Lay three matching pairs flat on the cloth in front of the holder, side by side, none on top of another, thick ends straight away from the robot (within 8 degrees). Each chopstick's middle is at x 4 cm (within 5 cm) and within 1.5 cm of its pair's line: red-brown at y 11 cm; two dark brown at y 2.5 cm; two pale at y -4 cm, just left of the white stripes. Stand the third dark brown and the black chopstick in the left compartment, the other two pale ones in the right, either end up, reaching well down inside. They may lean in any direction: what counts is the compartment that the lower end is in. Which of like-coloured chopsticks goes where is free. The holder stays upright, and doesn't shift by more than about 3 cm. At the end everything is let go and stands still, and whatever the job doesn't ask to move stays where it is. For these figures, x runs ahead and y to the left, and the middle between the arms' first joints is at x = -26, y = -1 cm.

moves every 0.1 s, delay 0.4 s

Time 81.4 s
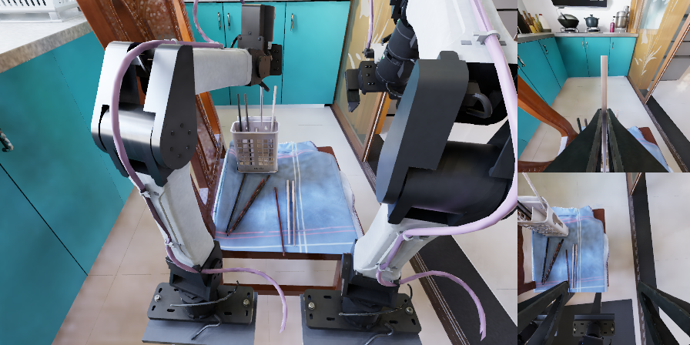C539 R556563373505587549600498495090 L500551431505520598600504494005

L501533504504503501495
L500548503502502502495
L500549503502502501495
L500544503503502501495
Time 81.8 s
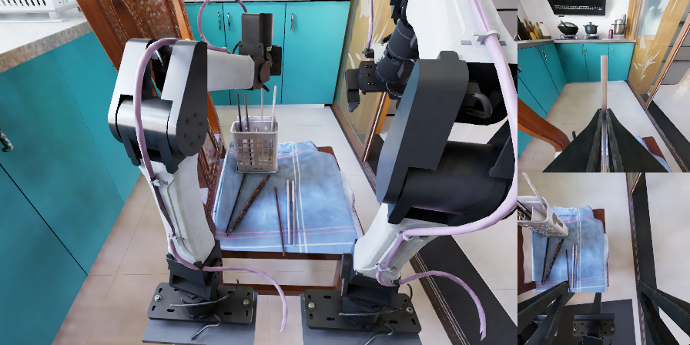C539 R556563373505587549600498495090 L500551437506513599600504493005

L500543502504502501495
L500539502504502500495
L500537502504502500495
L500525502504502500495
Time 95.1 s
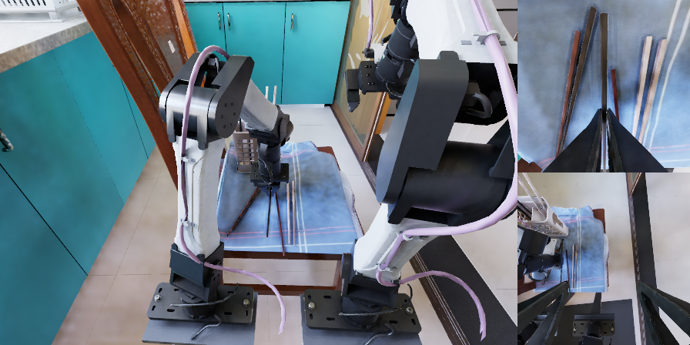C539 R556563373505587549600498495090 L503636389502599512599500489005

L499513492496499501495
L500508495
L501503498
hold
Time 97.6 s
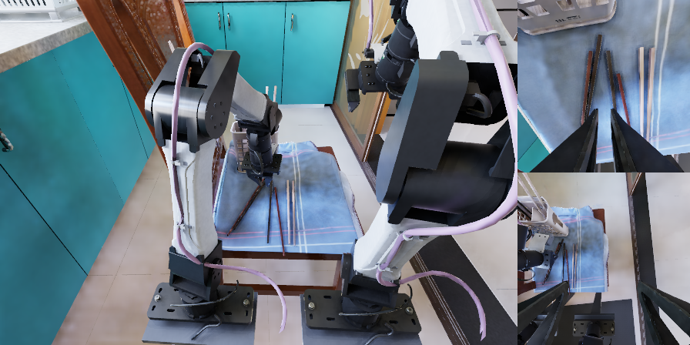C539 R556563373505587549600498495090 L497629393506599516596499474015

L500494508504504499500
L498494506503503499500
L498495505503502499500
L498495505503501499500
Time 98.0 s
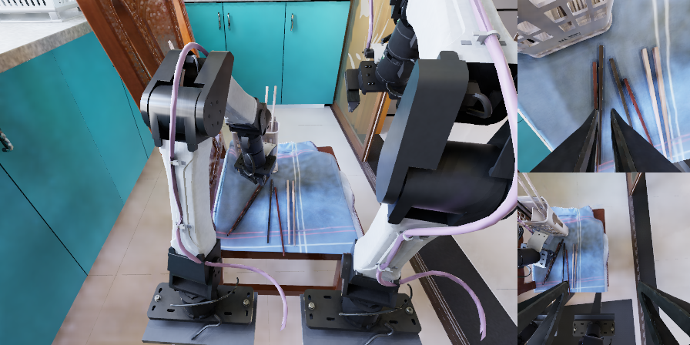C539 R556563373505587549600498495090 L495631396510597521591500459015

L499495504
L500495502
L500496501
L500497500
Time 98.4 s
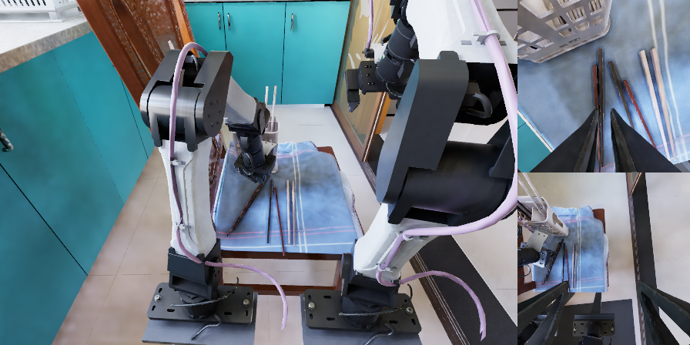C539 R556563373505587549600498495090 L495630397511597522590500457015

hold
hold
hold
hold
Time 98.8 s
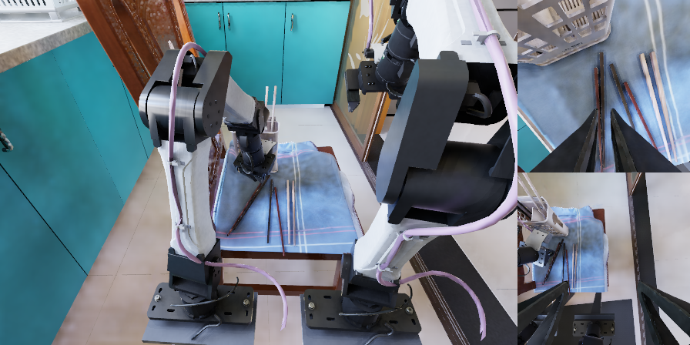C539 R556563373505587549600498495090 L495629398511597523590500456015

hold
L500514501
L501529501
L501533501
L501534502
L501527503
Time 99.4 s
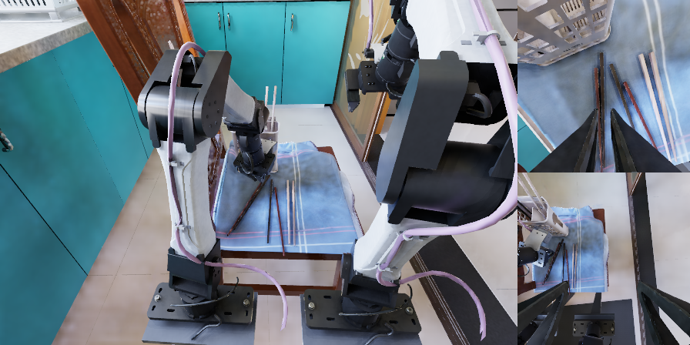C539 R556563373505587549600498495090 L495629398511596524590500456015

L501521503
L501516502
L500514500
L500513498
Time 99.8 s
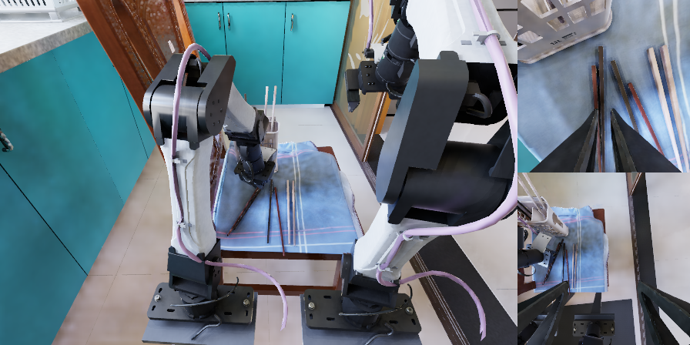C539 R556563373505587549600498495090 L495636397512596524590500456015

L500512497497499501500
L499513496497499501500
L499511496497499501500
L499507497
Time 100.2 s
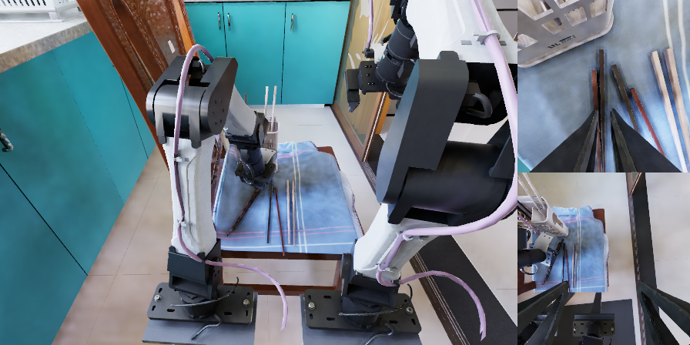C539 R556563373505587549600498495090 L495638399512596526590501456015

L499506497
L500505497
L499505497
L500504497
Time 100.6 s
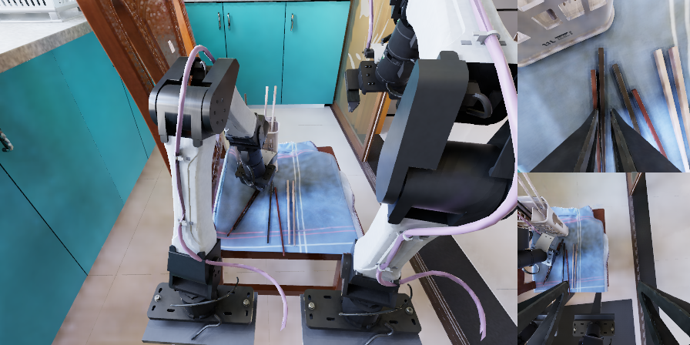C539 R556563373505587549600498495090 L495639399512596525590500456015

L499504497
L499504497
L499504497
L500504497
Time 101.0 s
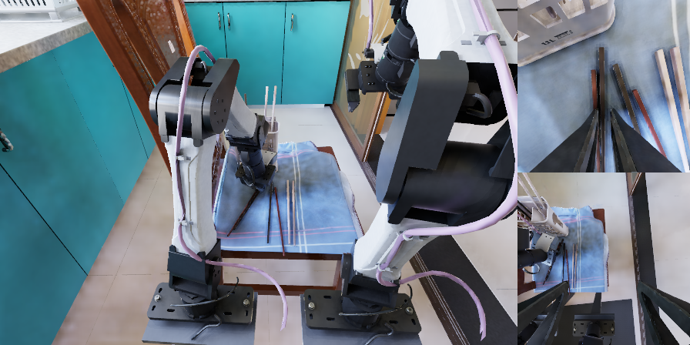C539 R556563373505587549600498495090 L495640399512596525590500457015

L500504497
L499504497
L499504497
L499503497
L499502497
L500502497498500501484
L500502497498500501484
L501502496497501500495
L500502496
L500502496
L501494495
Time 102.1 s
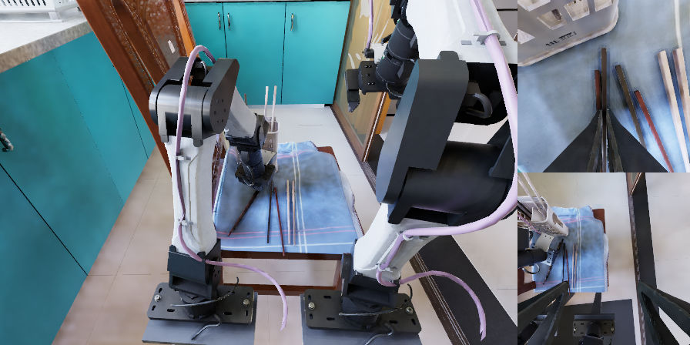C539 R556563373505587549600498495090 L495639399511596526591501458005

L501485496
L500469496
L499455496
L500457498
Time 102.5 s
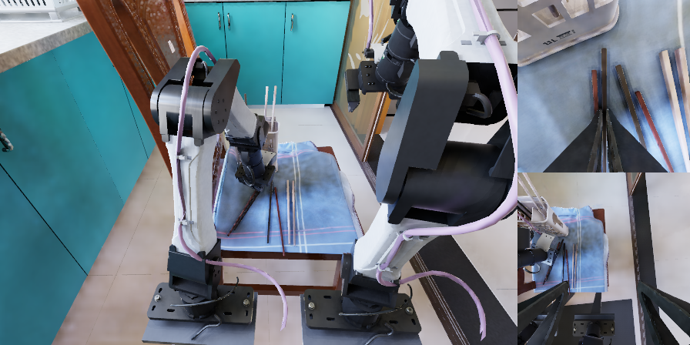C539 R556563373505587549600498495090 L495640399511596525591501458005

L501463502504500499496
L502473506506500498496
L502478507506500498496
L503478509507500498496
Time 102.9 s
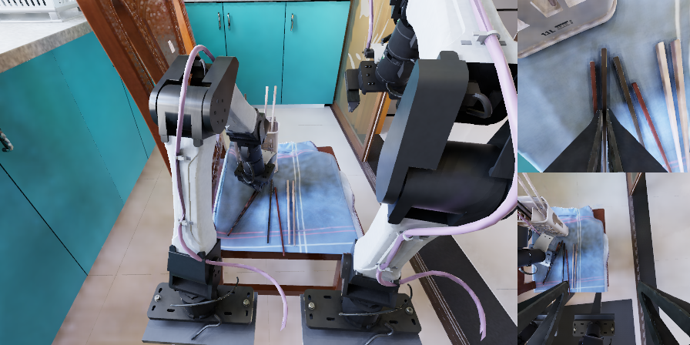C539 R556563373505587549600498495090 L494637396510598519591499458005

L503478510507500498496
L503480510507500498496
L502485509505500499496
L502493506503500499496
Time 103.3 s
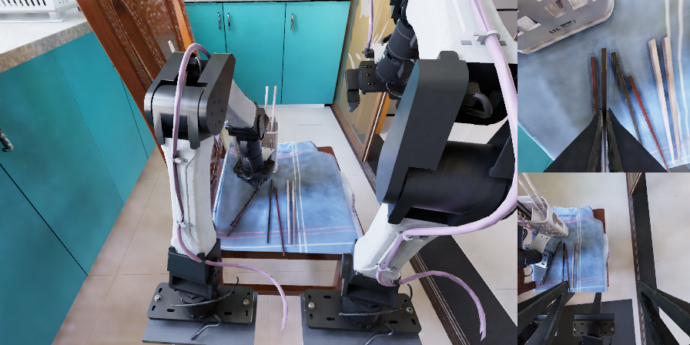C539 R556563373505587549600498495090 L494634395509598517591499458005

L501498503
hold
hold
L504501495500493500496
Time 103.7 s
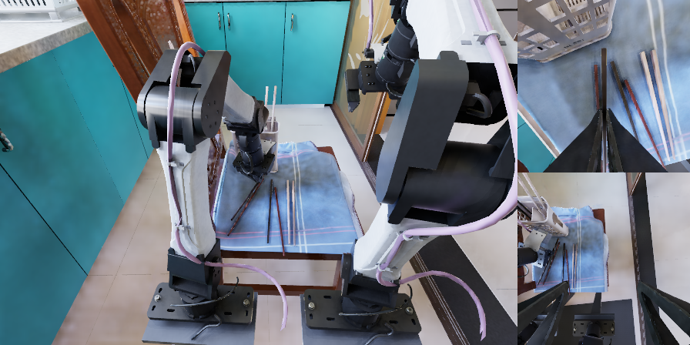C539 R556563373505587549600498495090 L495629397511597523591500457005

L507501490500486500496
L510502485500480500496
L510504482500476501496
L506513484500476502496
L502519488500478502496
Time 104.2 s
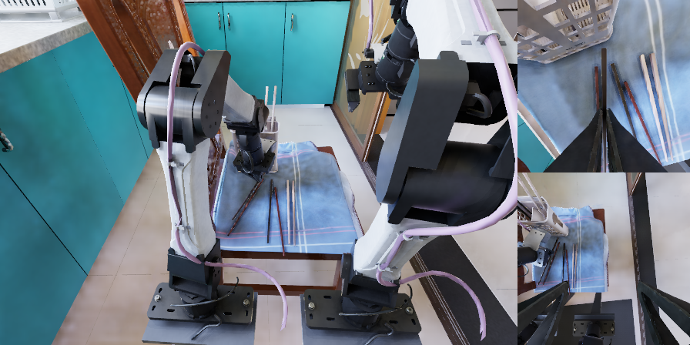C539 R556563373505587549600498495090 L495628397511597523592499460004

L498520491501482503496
L496520496501488503496
L496520498501492503496
L495521499500496503496
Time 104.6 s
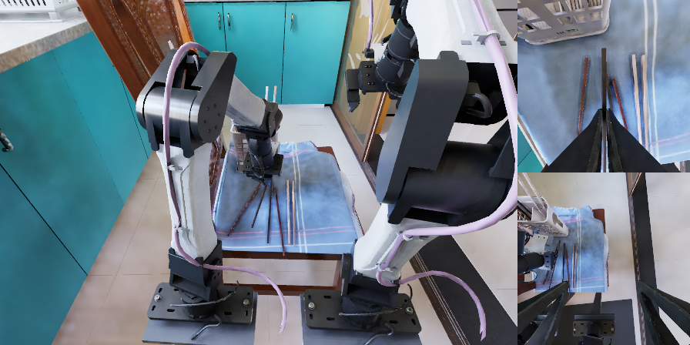C539 R556563373505587549600498495090 L500629392508597524597498478005

L495523498499498504496
L495523496498499504496
L494522495498499504496
L494522495498499504496
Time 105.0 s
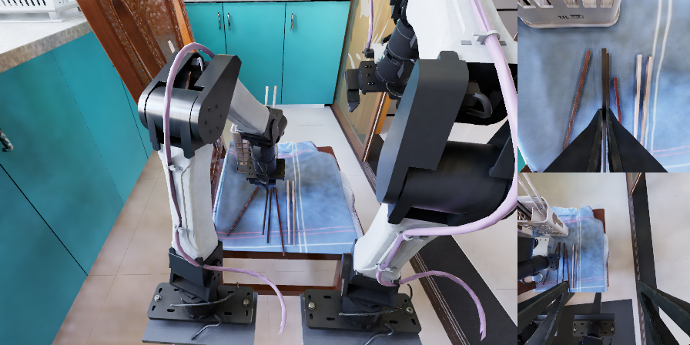C539 R556563373505587549600498495090 L501632392506596527599497489005

L494523495498499504496
L494521495498499504496
L494518494497500504496
L494515495498500504496
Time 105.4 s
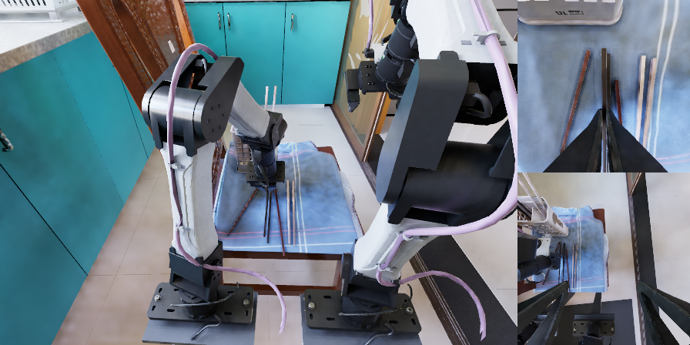C539 R556563373505587549600498495090 L501634392506596528599496490005

L494514495497500505496
L494515494497500505496
L494515494497500505496
L495512494498500504496
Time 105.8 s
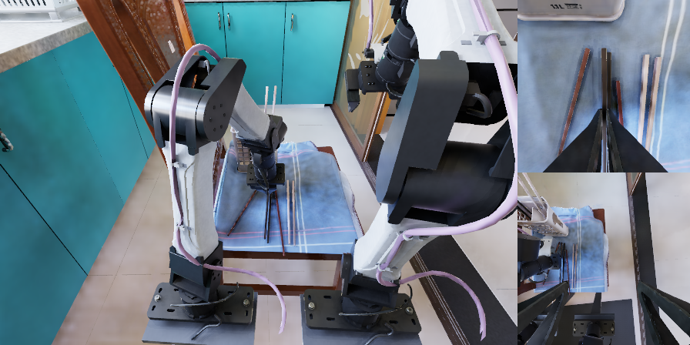C539 R556563373505587549600498495090 L501636392506596528599496490005

L497507496
L498503498
L499502499
hold
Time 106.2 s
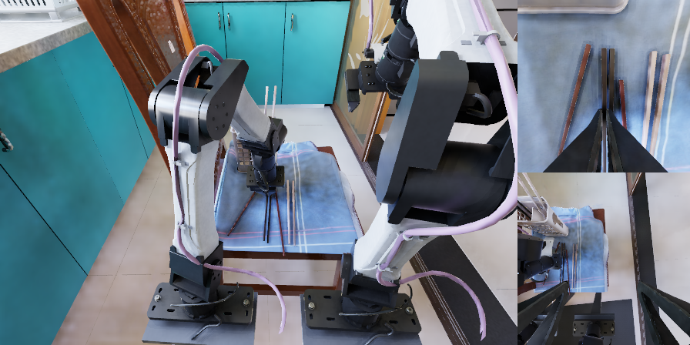C539 R556563373505587549600498495090 L500638391504596527600498491005

hold
hold
hold
L500500499499500500514
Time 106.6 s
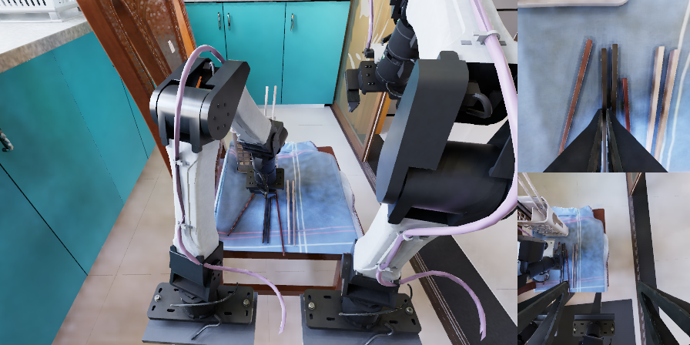C539 R556563373505587549600498495090 L500639391502596527600500491005

L500500499499500500506
hold
hold
hold
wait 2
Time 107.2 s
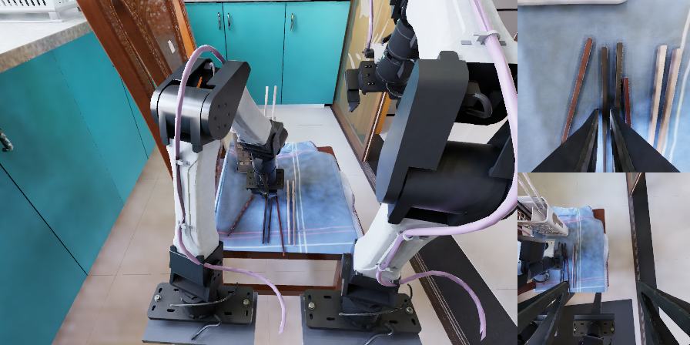C539 R556563373505587549600498495090 L500640391502596526600500491012

L501486501
L501474501
L494461503498506500500
L487449505496512500500
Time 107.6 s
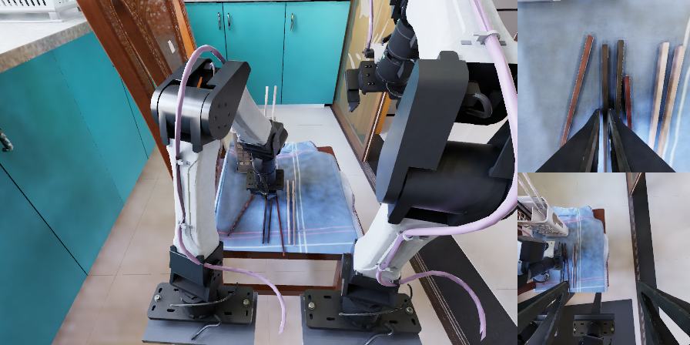C539 R556563373505587549600498495090 L499640390502597526600501491011

L478459504493520500505
L468475499488525501505
L471495492487525502500
L479504490488523501500
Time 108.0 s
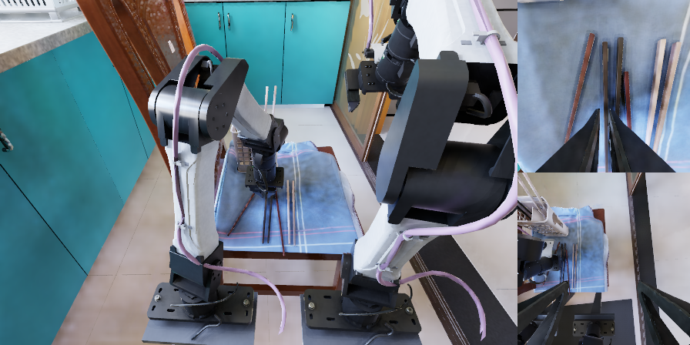C539 R556563373505587549600498495090 L499636390501597522599502488011

L491507492491517500500
L498503496495511499500
L500498500499506498500
L501496503500504497500
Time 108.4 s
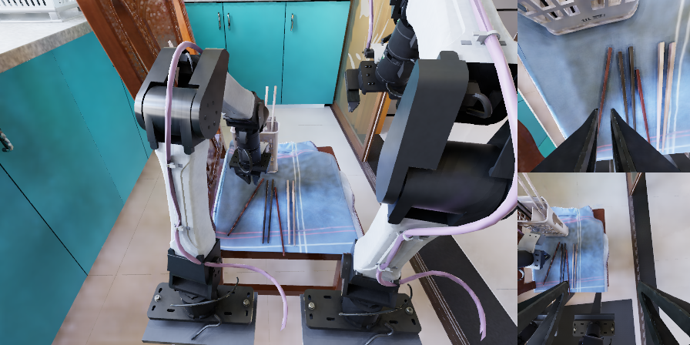C539 R556563373505587549600498495090 L489628392502599515596503471015

L501496504501502497500
L501496504
L500496503
L500497503
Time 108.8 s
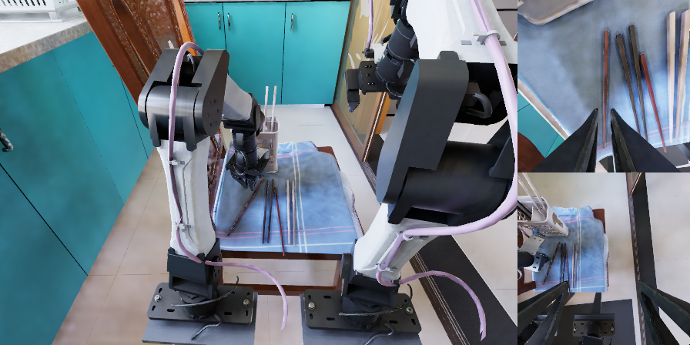C539 R556563373505587549600498495090 L488630390502600508592502461015

L500497502
L500498502
L501498501
hold
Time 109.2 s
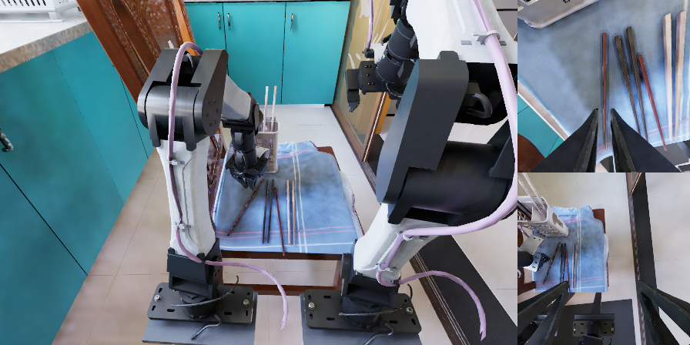C539 R556563373505587549600498495090 L488630390504600508591500460015

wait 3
L501513500
L501527499
L501533497
L500536496
L500528497
L501521499
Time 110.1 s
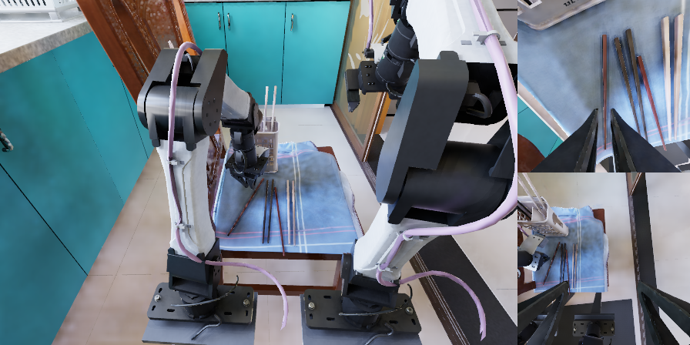C539 R556563373505587549600498495090 L488630391504599509591500459015

L501516498
L500514496
L499513493497500501500
L499513492496500501500
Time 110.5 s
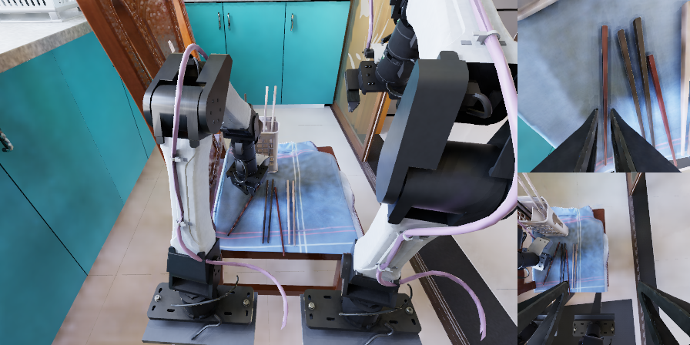C539 R556563373505587549600498495090 L488637391505599510591500459015

L499513491496500501500
L499513491496500501500
L499511492497500501500
L500506495
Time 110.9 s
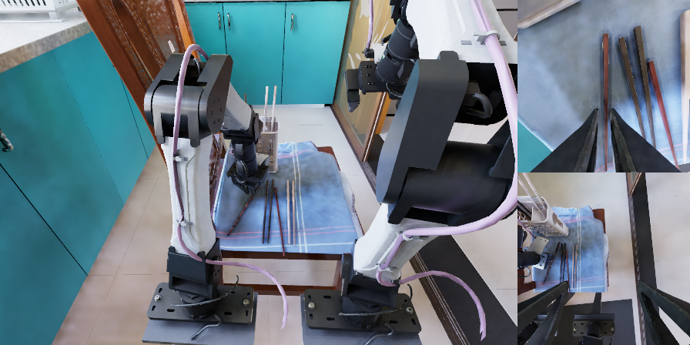C539 R556563373505587549600498495090 L489637392505599512591500459015

L500502499
hold
hold
L500500501500500500485
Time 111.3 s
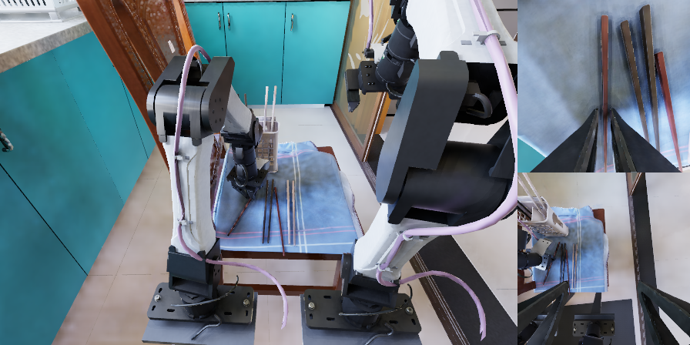C539 R556563373505587549600498495090 L488640390504600508591500459015

L500500500500500500485
L500500500500500501495
L500500500499500501495
L499500500499500500495
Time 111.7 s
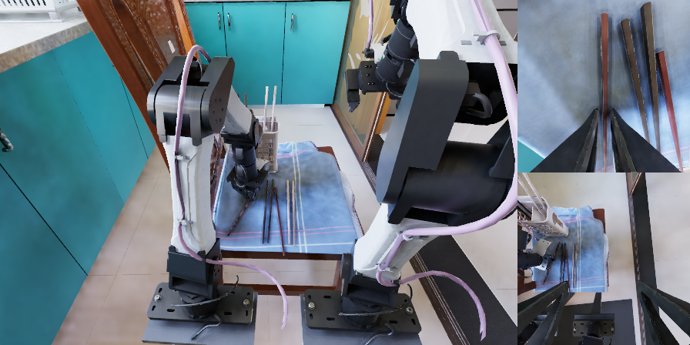C539 R556563373505587549600498495090 L488640390504600509591500459010

L500492500
L500484500
L500469501
L501454502
L501457503
L501466503503500500495
L499481499
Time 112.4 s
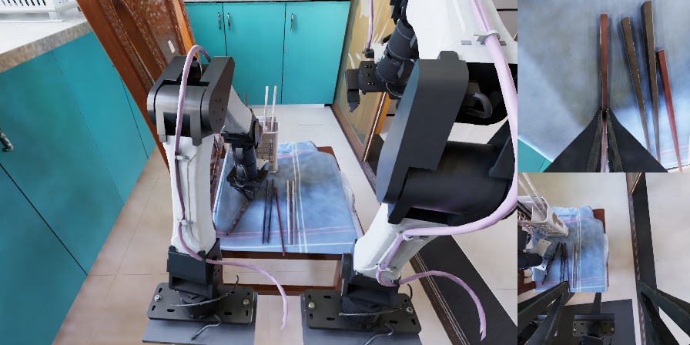C539 R556563373505587549600498495090 L488640390504600507591499460005

L499488497
L500489500
L500488501
L501489503503500499495
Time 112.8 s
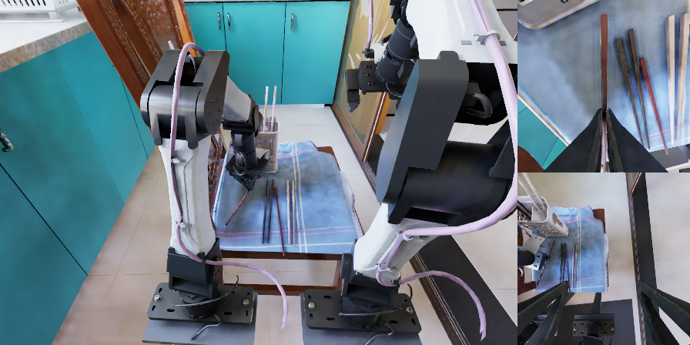C539 R556563373505587549600498495090 L488632391504600508592499460005

L501490504503500499495
L501494504
L501497502
hold
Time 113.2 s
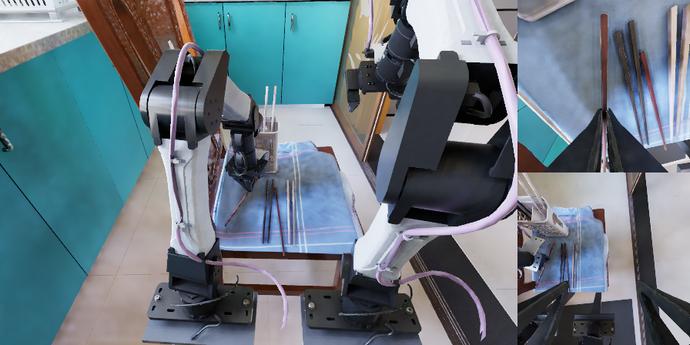C539 R556563373505587549600498495090 L488631390504600506592499460005

hold
hold
L495500499500493500495
L490500498500486500495
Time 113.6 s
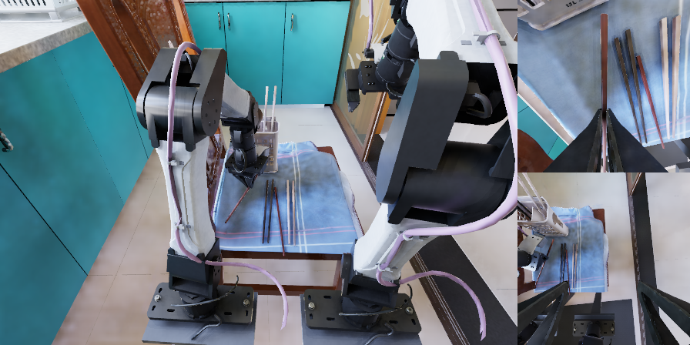C539 R556563373505587549600498495090 L488629391504600508592499460005

L486502496500480500495
L483505494500477500495
L482515492499478501495
L483522493499482501495
L487523496499486501495
L490522499500491501495
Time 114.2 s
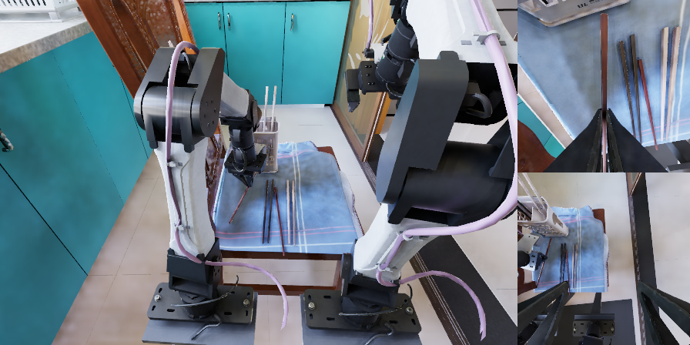C539 R556563373505587549600498495090 L487628390504599510595499470005

L493521501500494502495
L493523499499497502495
L493524498498498502495
L493523496497498502495
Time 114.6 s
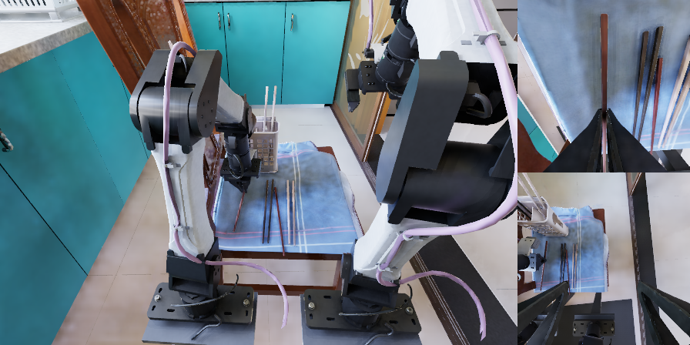C539 R556563373505587549600498495090 L484631388503600509599498486005

L494522496497498502495
L493522495497498502495
L493523494497499502495
L493522494496499502495
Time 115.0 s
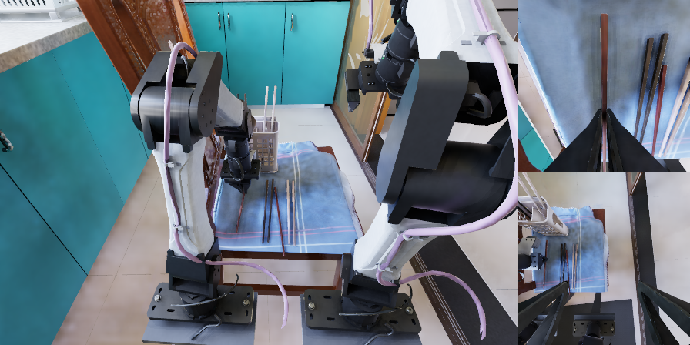C539 R556563373505587549600498495090 L484633389503599512599498489005

L493519494496499502495
L493516495497499502495
L493515495497499502495
L493515494497499502495
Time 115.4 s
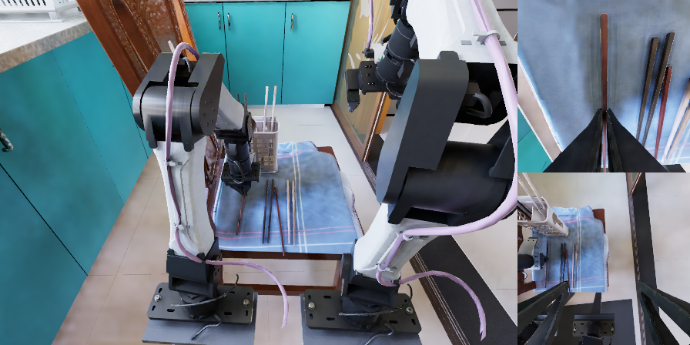C539 R556563373505587549600498495090 L484635390504599512599498489005

L493515493496499502495
L494513494496499502495
L496508497
L498503499
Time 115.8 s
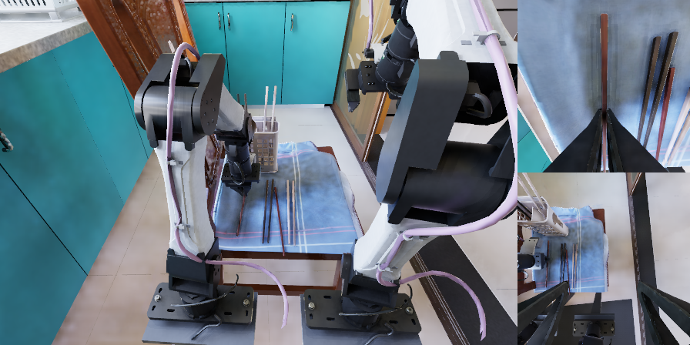C539 R556563373505587549600498495090 L484636390504599512599498489005

hold
hold
hold
hold
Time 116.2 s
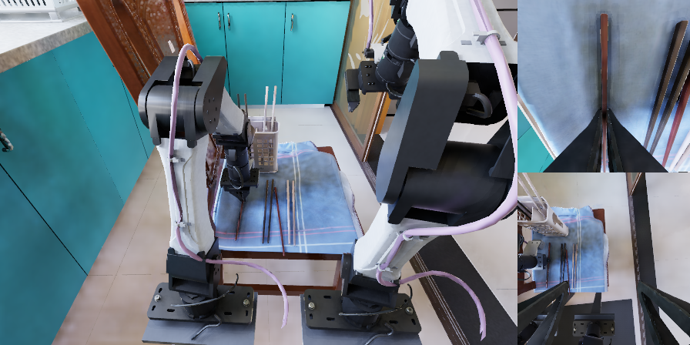C539 R556563373505587549600498495090 L482640388502600509600499490005

L500499500500500500514
L500500499500500500512
L500500499500500500509
hold
hold
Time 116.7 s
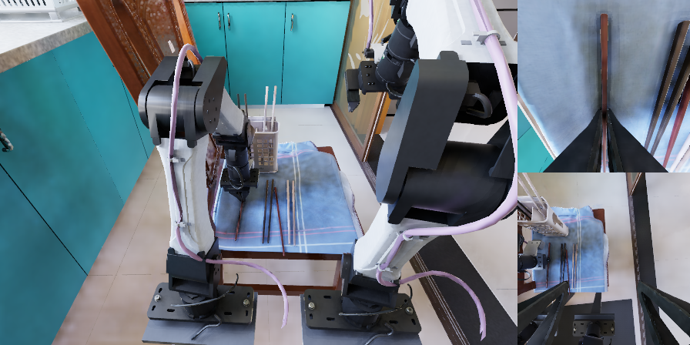C539 R556563373505587549600498495090 L482640388502600509600499490006

hold
L500487501
L500475501
L514462496501499500500
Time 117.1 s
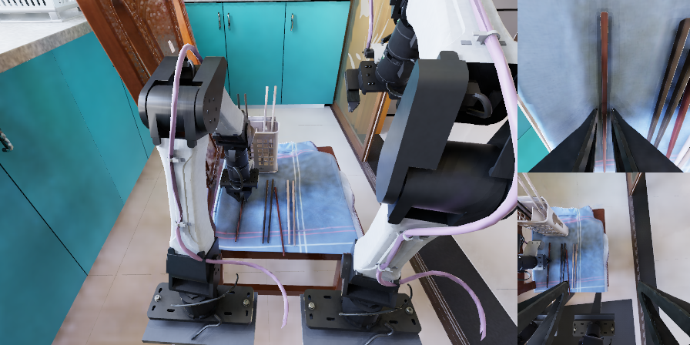C539 R556563373505587549600498495090 L482640388502600509600499490016

L528450493502497500500
L545458485503494500500
L558472477501493499500
L552488474499491500500
L543494477499489500500
L529497487501489500500
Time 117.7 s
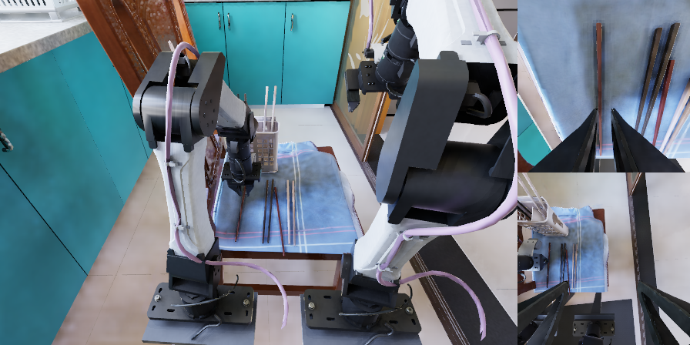C539 R556563373505587549600498495090 L486632387501600509600500491016

L521500493502490500500
L513500497501493500500
L507500500501495500500
L504500501
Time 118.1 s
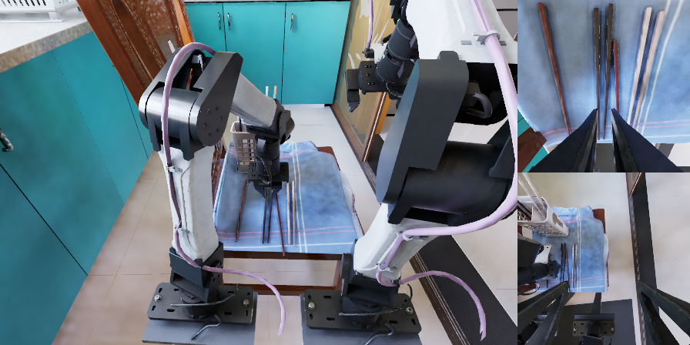C539 R556563373505587549600498495090 L503629379501600508600500494016

L504500502
L504500501
L504500501
L504499501
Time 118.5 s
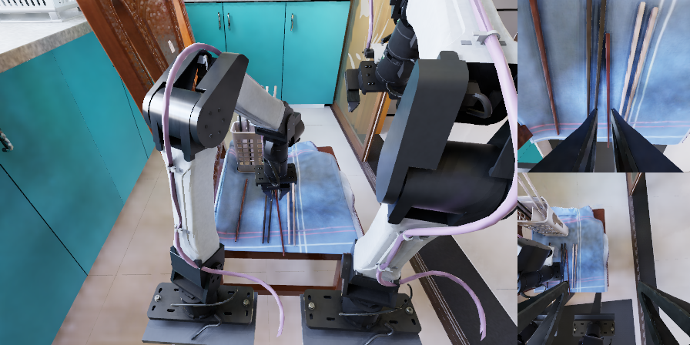C539 R556563373505587549600498495090 L506629377501600509600499500016

L503498502
L502498503
L502498502
hold
